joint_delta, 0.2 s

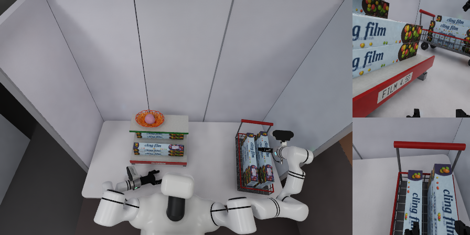R joints 14 69 -58 -82 -116 -94 169, 388 -498 293, 50 1 -87, 1 -100 0, 58. L joints -14 -123 30 26 122 88 -54, 286 103 37, 43 -84 -33, -84 -50 19, 62. Camera -151 11 1329, 57 1 -82, 5 -100 3

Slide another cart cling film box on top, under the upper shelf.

R495512502530466527499501
